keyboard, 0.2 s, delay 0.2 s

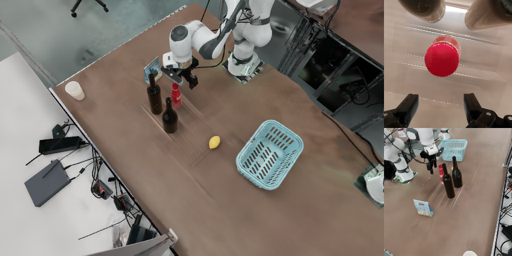R -32 1049 697, 5 100 3, -77 1 64, 65. Camera 1268, 0 92 39, 100 0 0

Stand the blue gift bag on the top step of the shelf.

> a39 f5 w41 e1
